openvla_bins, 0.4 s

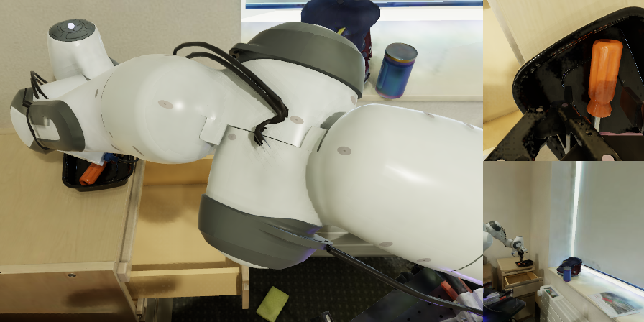R -308 -2 926, -15 58 80, -94 -33 7, 53. Camera 741, 0 -66 -75

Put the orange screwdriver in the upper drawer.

125 137 140 127 128 129 37
